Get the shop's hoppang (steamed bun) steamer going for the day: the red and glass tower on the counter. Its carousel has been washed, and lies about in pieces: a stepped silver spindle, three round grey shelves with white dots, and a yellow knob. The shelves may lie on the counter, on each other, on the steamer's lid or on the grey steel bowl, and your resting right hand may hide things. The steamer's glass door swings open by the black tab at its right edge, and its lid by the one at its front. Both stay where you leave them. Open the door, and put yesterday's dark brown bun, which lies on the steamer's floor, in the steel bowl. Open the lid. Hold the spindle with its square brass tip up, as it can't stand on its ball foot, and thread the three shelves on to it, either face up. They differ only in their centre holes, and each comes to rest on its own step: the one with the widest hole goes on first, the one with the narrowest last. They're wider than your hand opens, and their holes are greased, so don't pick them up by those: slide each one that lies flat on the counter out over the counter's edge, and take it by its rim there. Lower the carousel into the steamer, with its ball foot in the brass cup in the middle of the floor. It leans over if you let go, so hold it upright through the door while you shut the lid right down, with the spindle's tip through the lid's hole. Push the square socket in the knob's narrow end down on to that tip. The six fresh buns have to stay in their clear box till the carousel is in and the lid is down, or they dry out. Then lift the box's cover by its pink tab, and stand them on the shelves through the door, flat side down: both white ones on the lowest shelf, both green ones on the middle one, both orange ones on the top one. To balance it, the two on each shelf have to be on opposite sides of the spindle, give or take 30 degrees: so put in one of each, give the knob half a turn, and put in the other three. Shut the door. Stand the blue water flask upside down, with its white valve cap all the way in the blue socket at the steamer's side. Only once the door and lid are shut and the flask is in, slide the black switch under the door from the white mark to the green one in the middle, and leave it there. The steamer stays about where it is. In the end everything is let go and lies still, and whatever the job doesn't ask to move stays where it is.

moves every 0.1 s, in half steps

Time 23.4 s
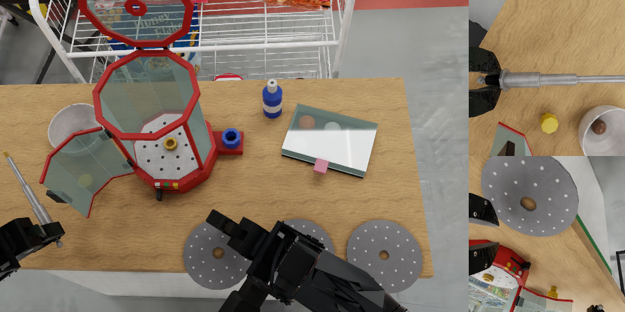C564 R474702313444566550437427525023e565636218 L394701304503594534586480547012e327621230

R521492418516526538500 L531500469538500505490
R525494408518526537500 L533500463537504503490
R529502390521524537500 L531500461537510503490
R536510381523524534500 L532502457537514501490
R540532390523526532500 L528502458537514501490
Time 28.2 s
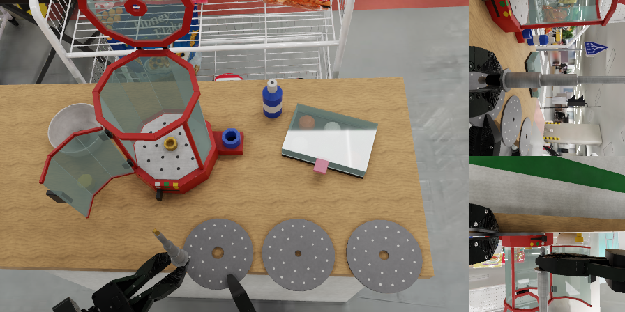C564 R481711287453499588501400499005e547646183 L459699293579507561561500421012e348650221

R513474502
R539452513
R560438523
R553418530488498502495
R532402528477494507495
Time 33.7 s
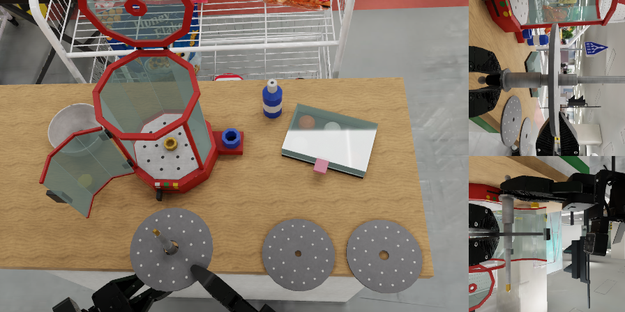C564 R469676284422499563500400499005e569626192 L459699293579507561561500421012e348650221

R498518500
R498516500
R500512498
R500508498
R498504498
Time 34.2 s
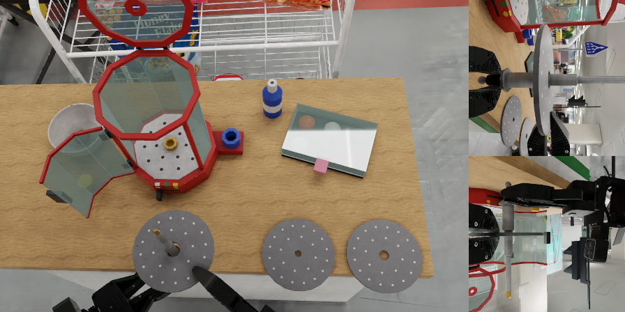C564 R469679284422499563500400499005e568628192 L459699293579507561561500421012e348650221

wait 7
R500502498
R500506498
R500512500
R500514500
R500512500
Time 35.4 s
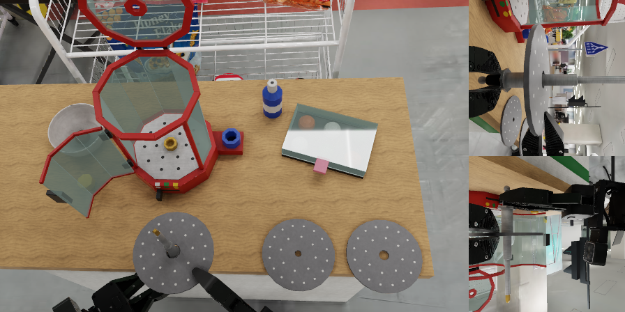C564 R468681284422499563501400499005e567630191 L459699293579507561561500421012e348650221

R500512500
R500514500
R502512500
R502512500
R500512500
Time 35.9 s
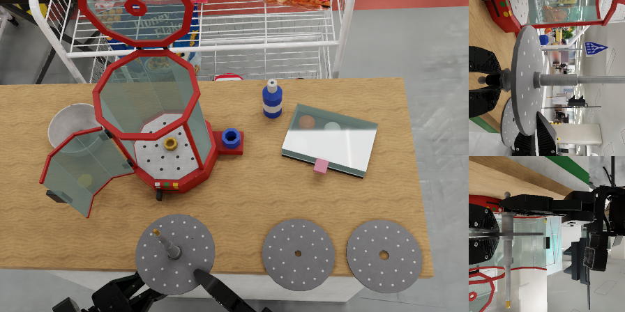C564 R469684284422499563501400499005e565632192 L459699293579507561561500421012e348649221

R500512500
R500512500
R500514500
R500512500
R500512500
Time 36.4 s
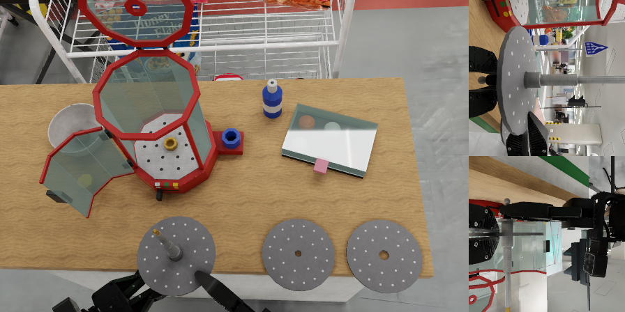C564 R468687284422499563501400499005e564633192 L459699293579507561561500421012e348649221

R500512500
R500512500
R500512500
R500514500
R500512500
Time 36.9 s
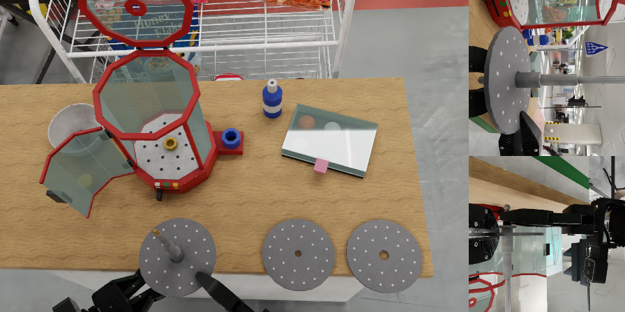C564 R468690284422499563501400499005e563635192 L459699293579507561561500421012e348649221

R500512500
R500512500
R502512500
R502506500
hold
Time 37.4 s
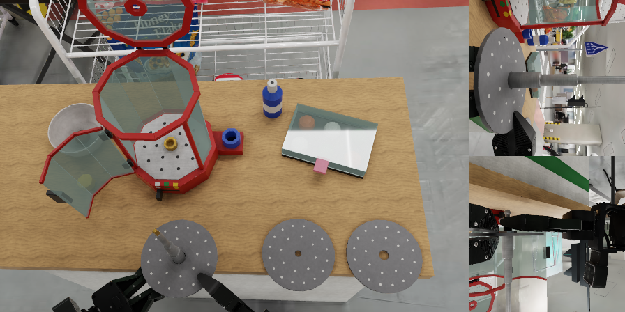C564 R469692284422499563501400499005e562636192 L459699293579507561561500421012e348649221

hold
hold
R500500500500500500517
R500500500500500500517
R500500500500500500515
R500500500498500500507
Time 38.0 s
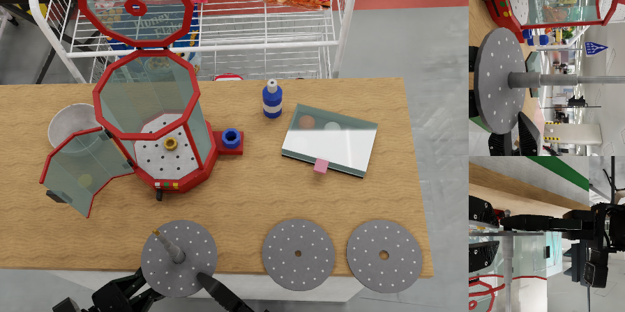C564 R469692284422499563501400499019e562636192 L459699293579507561561500421012e348649221

R542502473500500500505
R582504449500502500500
R609524462500508500500
R615532483501512504500
R621538492501512504500
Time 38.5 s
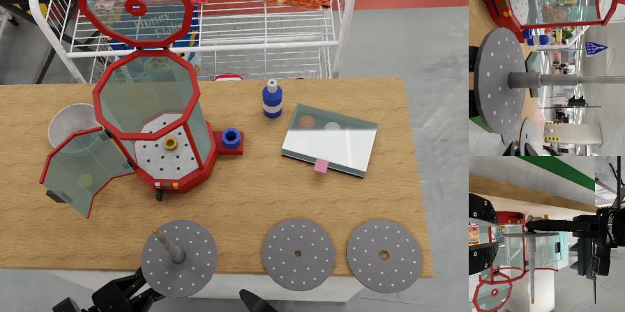C564 R487694277425495566505400497023e567629190 L459699293579507561561500421012e348649221

R621538492503512504500
R620538491503514504500
R621538492503516505500
R618538489501520506500
R618540487501522504500
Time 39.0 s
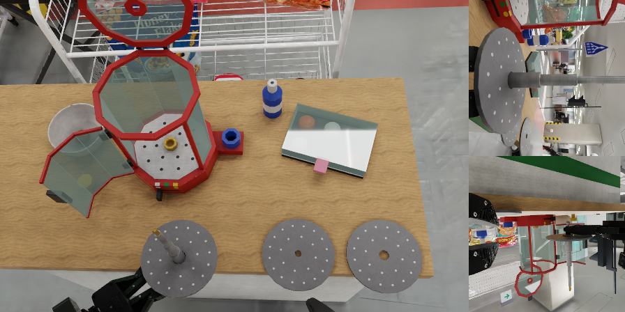C564 R517701274435488575511401493023e566631191 L459699293579507561561500421012e348649221

R617540485498524502500
R620538489496528501500
R621532494493532497500
R623526502490534492500
R609516507489530488500
